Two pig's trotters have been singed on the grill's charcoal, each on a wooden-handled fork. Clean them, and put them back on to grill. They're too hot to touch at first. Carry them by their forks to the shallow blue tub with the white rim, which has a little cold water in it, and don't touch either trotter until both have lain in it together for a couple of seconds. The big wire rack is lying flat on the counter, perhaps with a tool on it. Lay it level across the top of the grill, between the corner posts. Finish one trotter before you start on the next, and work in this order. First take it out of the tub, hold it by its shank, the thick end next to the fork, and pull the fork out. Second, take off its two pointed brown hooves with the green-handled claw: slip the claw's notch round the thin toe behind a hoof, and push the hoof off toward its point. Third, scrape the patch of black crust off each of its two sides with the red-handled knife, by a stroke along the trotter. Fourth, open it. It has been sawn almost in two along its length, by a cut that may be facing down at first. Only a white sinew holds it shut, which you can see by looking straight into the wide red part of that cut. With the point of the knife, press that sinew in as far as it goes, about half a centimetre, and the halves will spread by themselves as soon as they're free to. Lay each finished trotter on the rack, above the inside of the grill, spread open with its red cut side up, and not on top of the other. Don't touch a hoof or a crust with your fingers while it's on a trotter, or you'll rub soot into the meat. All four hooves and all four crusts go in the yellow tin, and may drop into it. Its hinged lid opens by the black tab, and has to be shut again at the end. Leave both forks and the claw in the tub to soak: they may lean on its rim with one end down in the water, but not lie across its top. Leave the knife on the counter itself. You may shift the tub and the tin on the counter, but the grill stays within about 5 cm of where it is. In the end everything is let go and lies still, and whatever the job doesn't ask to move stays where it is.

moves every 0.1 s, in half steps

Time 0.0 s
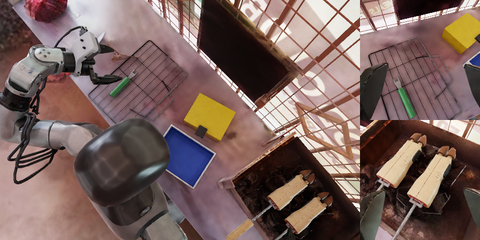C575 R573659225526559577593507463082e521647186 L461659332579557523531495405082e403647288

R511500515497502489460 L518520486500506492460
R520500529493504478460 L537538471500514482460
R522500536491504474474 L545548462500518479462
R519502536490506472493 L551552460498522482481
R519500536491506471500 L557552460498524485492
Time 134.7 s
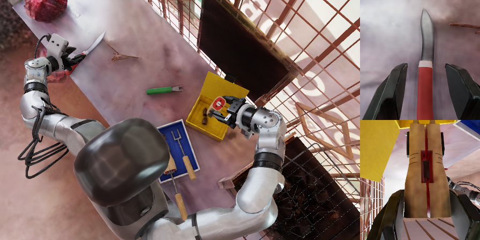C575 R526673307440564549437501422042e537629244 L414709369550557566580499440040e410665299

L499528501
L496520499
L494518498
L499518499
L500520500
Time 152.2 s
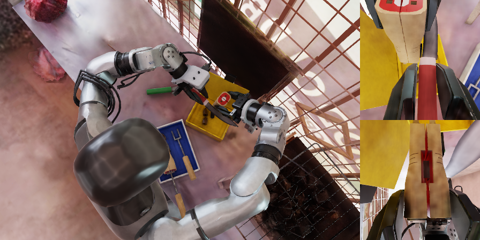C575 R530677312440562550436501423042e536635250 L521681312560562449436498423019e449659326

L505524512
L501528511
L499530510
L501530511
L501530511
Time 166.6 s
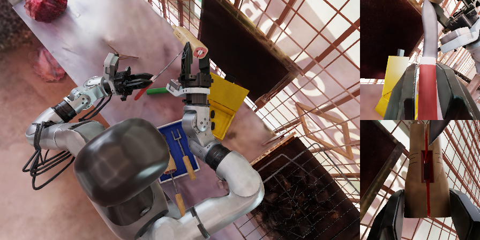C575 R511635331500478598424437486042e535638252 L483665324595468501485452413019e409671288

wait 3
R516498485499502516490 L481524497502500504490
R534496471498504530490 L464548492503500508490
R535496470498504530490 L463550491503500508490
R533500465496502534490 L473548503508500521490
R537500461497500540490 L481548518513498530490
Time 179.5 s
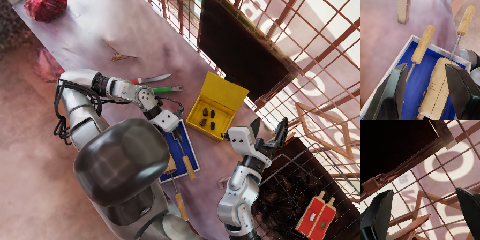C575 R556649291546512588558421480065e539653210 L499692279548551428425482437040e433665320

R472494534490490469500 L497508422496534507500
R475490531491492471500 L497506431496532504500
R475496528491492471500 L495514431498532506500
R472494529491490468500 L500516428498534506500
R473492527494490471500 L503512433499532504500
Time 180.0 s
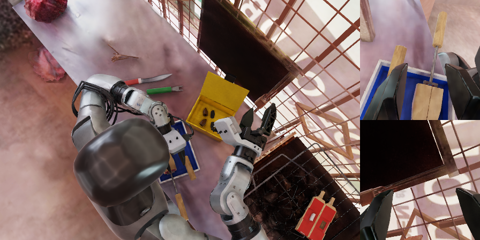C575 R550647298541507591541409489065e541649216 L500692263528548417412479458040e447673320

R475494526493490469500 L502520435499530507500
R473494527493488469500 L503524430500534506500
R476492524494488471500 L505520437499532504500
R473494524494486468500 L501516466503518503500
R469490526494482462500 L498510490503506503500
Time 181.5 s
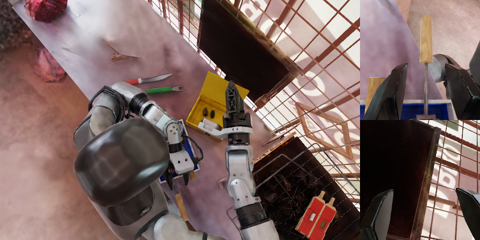C575 R534646309496501600463407499065e542639218 L501696251510548413406475475040e460678317

R486504506500470457500
R488504505500470457500
R489506503502470459500
R488506505501470460500
R489506503502470462500
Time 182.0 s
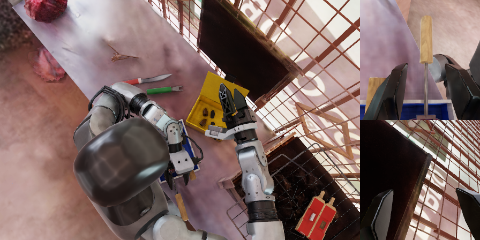C575 R531647310476504597441420488065e542638219 L501696251510548413406475475040e460678317

R492504503502470462500
R493506502502470462500
R493506502502470462500
R493506502502470462500
R493506502503470463500
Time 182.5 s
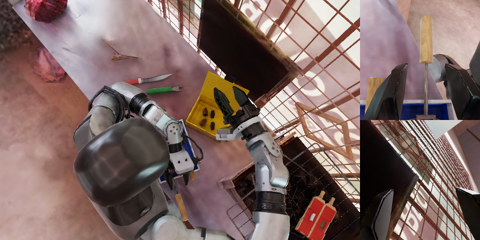C575 R529649310454512588425441469065e542636224 L501696251510548413406475475040e460678317

R499502501501480474500
R501498501501492487500
R501494501
R500492503
R500492503
R500492503
R500492503
R500492503
R500492503 L499514480503502500500
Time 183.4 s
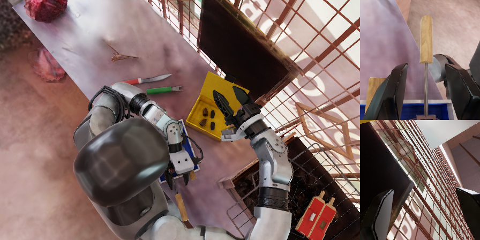C575 R529650310450516585423446465065e542636226 L501696251510548413406475475040e460678317

R500492503 L498526463506504502500
R500492503 L498528463506504502500
R500492503 L500530473507500504500
R500494503 L503526476
R500496503 L501520474
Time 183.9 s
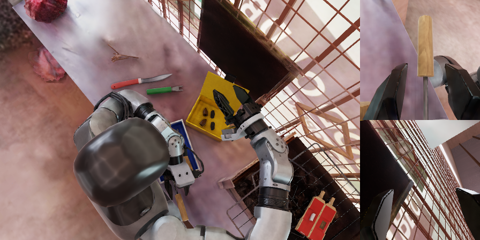C575 R529649310450516585423447465065e542635226 L501701244508551414406476477040e465681312

L499518483
L499514486
L499512486
L501512484
L499512486
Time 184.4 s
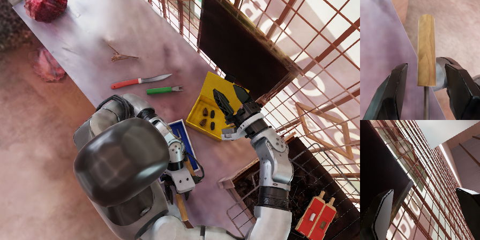C575 R529649311450516585423447465065e542635227 L501703241508552415406476476040e466683310

L501512484
L499510486
L500506492
L498504496
L498502496499500501461
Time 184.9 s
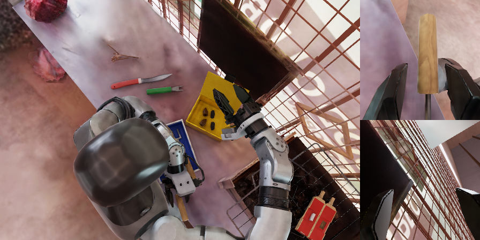C575 R529649311450516585423447465065e542635227 L502705239508552415406475476033e467684308

L498500496499500501461
L497500497499500501475
L499500499499500501483
L497500497499500501483
L499500499499500501483
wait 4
L499470499
L500440500
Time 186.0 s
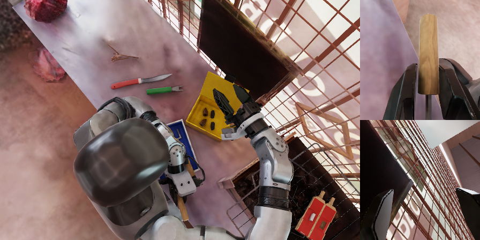C575 R529649311450516585423447465065e542635227 L502705239509552415406475475019e467684308

L497444497
L505440507490498496490
L517436517483494495490
L522426517478494491490
L523424523477492490490
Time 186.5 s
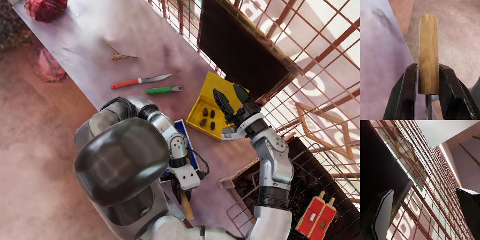C575 R529649311450516585423447465065e542635227 L505690241513544411407475474019e469682309

L524422527475492489490
L526422531474490487490
L522422536471490488490
L521422543471490488490
L518430543474490487490
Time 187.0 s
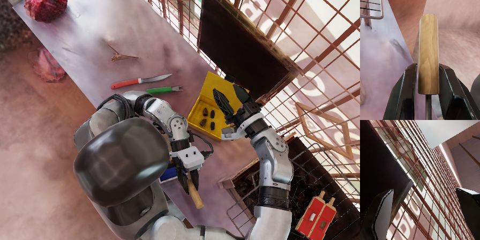C575 R529649311450516585423447465065e542635227 L510675249524526406407478470019e466681312

R507516498500492492500 L513432549472490486490
R515530498501486484500 L508436558472488486490
R521538497500484479500 L505440558475488486490
R521538497499484477500 L501444562476490484490e468506503
R520540496500484476500 L497446567474490485490e463508502
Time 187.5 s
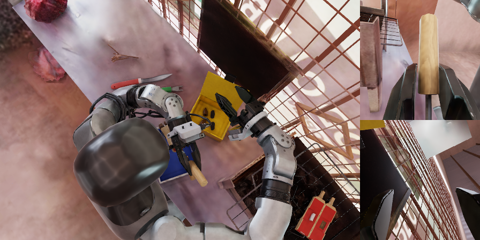C575 R531654311444520580422454457065e542636230 L512664260532508406408480467019e460681314

R518540495500484476500 L497452572476486484490
R508530494501482477500 L497456578478484483490
R500530492500482479500 L492456578478486483490
R494526492499482480500 L491458580476486484490
R480520490499480477500 L492458581476486484490
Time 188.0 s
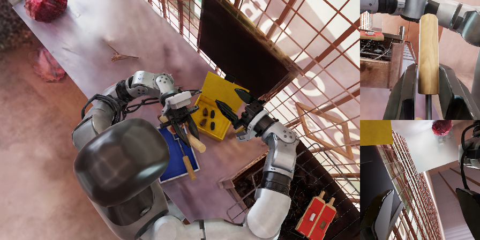C575 R531660310437530571423467445065e542638235 L511655278544486411411483459019e451682315

R467518489497480476500 L496458582474486485490
R461514487499480477500 L499460577477486487490
R459518485497480476500 L506462575475484489490
R462522485497482476500 L510464570475484489490
R465522485499484477500 L511466566475486489490
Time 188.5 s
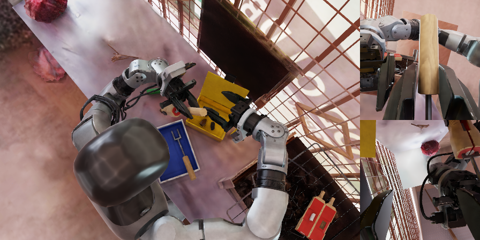C575 R523663307432541561428478434065e542636235 L512648294552467421415481451019e450682314

R480516490499490486500 L507474541484492491490
R481510491501492487500 L505478534488494492490
R480506490499492489500 L505482531490494494490
R475506489499490489500 L505482534490494494490
R480506490500492492500 L504482528493494493490
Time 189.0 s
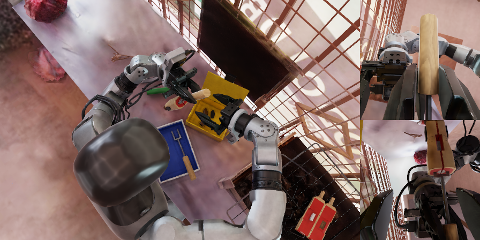C575 R518665305431546556431484429065e541635234 L514646302556459428418479448019e451682314

R485508492498494493500 L503484521493496493490
R487506494498494493500 L501484517495496493490
R488506495498494493500 L501486517495498493490
R488506495498494493500 L501484517495498493490
R488506495500494494500e496484502 L501486517494496495490
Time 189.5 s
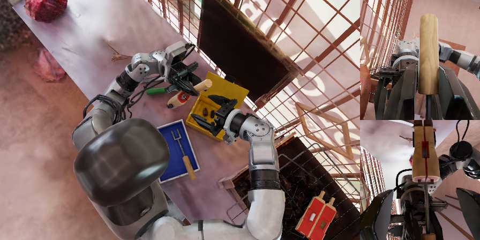C575 R515665304431550553434486427065e541634234 L515645306558454432419478446019e452682315

R491506495500496494500e496484502 L499488510497498495490
R494504495 L498488506
R498506496 L499490501
L497490500
L496490499
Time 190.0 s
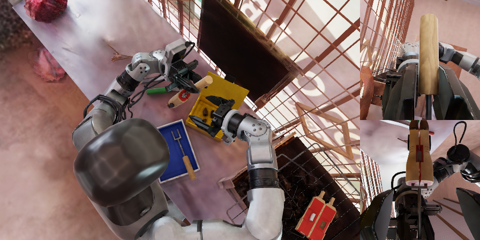C575 R514666304431551552434487426065e541632235 L516644307558453434419478445019e453682315

L497492497
L497492497
L497492497
L497492497
L497492497
L497492497
L497492497
L497494497
L499496499
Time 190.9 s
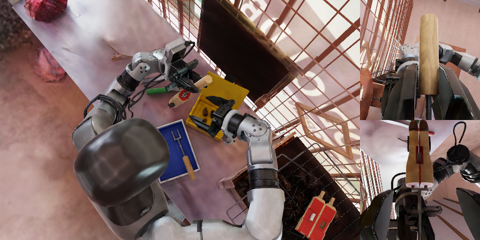C575 R514666304431551552434487426065e541632235 L515643307557452434419479445019e453681315

hold
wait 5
R487506515502500504500
R472512529506500508500
R463516539508500509500
R467510537508500509500
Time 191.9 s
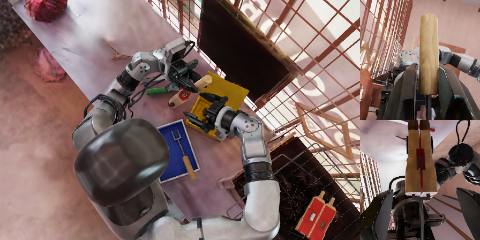C575 R509669308429547552435486425065e541634238 L515643307557452433419479445019e453681315

R476504527507500507500
R481504521504502504500
R483506519
R480508517
R488504511
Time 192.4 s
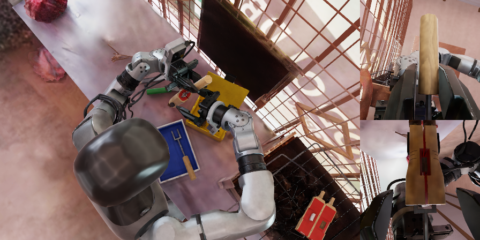C575 R505671312429545554435487425065e540637242 L515643307557452433419479445019e453681315

R489502509
R489502509
R485504511
R487504512
R488504511
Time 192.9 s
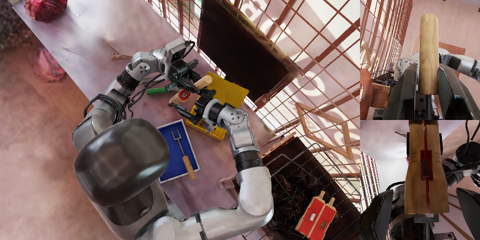C575 R503672314429545554435487425065e539637244 L515643307557452433419479445019e453681315

R492502506
R497498503
R499498501500500503460
R497498500500498503460
R497498503500500503460
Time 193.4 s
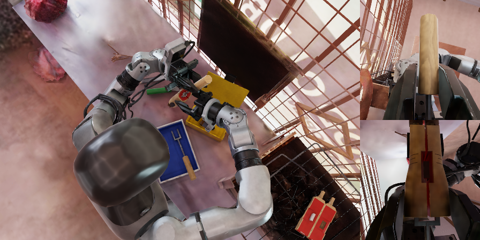C575 R502672314429545554435487425042e539638245 L515643307557452433419479445019e453681315

R497498503501500501460
R497498503501500501460
R496498502500500503460
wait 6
L500486500503500500490
L501472499505502497490
